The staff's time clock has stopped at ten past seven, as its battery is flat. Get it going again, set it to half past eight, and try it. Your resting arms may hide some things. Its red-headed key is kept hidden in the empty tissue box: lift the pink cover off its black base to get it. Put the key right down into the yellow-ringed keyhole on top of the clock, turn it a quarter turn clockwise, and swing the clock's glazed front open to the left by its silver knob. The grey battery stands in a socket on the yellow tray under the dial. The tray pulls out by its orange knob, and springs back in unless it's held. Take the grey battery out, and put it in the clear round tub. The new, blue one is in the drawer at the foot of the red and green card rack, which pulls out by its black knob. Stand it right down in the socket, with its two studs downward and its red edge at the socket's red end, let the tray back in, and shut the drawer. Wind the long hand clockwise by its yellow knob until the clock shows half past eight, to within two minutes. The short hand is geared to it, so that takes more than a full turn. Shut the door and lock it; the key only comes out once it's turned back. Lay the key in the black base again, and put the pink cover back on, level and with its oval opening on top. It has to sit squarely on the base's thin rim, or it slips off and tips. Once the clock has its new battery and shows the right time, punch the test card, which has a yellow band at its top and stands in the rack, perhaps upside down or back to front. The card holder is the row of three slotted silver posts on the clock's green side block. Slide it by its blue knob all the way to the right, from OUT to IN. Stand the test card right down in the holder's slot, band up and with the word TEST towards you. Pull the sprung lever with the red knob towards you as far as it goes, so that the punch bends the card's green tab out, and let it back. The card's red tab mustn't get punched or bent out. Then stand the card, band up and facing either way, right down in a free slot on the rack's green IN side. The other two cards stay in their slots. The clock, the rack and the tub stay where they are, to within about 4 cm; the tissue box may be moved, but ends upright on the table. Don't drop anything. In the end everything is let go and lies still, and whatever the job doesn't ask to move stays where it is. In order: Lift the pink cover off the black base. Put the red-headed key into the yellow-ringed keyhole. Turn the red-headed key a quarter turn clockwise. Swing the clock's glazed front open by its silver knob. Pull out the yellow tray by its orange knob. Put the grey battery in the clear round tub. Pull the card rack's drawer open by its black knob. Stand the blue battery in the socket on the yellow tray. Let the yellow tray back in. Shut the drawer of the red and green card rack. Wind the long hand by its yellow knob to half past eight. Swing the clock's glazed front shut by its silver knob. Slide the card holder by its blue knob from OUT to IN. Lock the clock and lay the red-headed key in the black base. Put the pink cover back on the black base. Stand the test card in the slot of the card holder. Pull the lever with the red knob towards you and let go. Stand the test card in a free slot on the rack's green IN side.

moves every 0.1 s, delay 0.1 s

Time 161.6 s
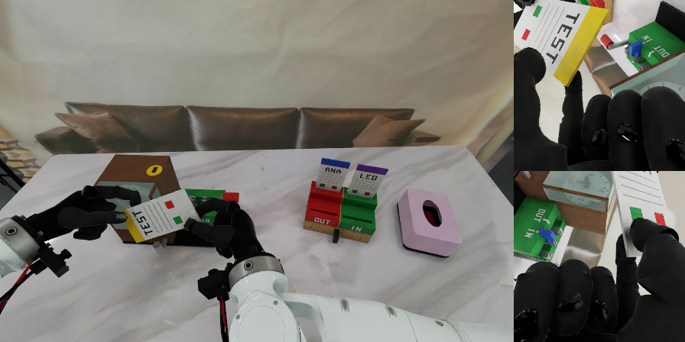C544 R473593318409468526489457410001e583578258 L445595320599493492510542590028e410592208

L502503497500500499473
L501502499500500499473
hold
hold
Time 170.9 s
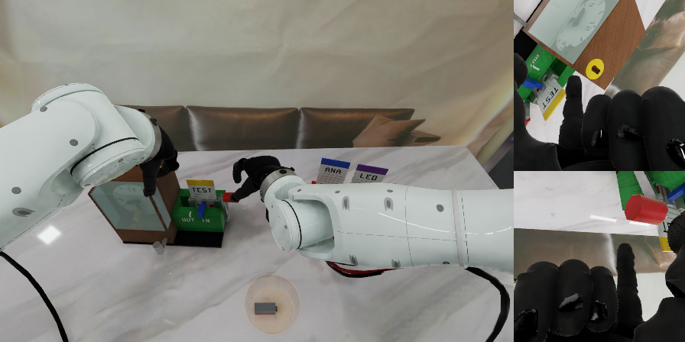C544 R491616353429571504495501400039e580549278 L444594338468592476494523597049e400563255

R497506500 L445500449491497502505
R498502498 L451509449491498502500
R498502498 L456514450492498502500
R498502498 L467513461495498502500
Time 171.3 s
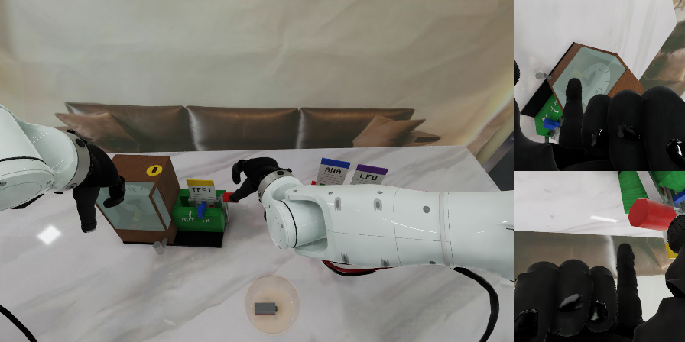C544 R490618354429571504495501400039e578550278 L425595318469588464491535593055e385557239

R498501498 L475509473498499502500e481475471
L488505486e490483485
L493501494
L498499499
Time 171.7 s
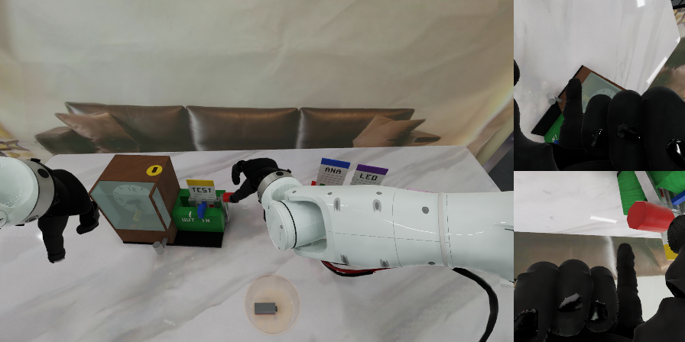C544 R490619354429571504495501400039e578550278 L418599309468586461490537592055e378550229

hold
hold
hold
hold
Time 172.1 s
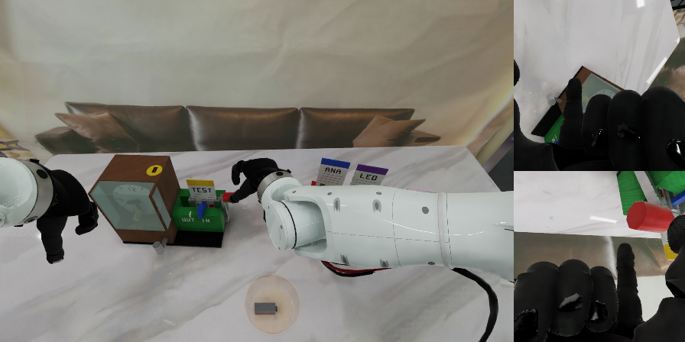C544 R490619354429571504495501400039e578551278 L417599309467586461490538592055e378550229

hold
R497505500
R495509499
R495510500
R497507501
R498506501
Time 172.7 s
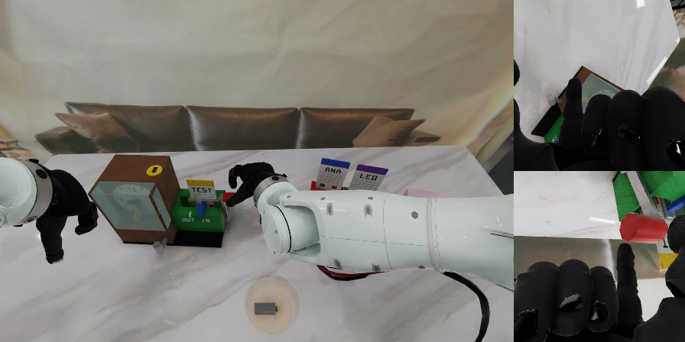C544 R487622353429571503495500400039e575552278 L417599309467586461490537592055e378549229

R499506501
R499507502
R499507502
R499505501
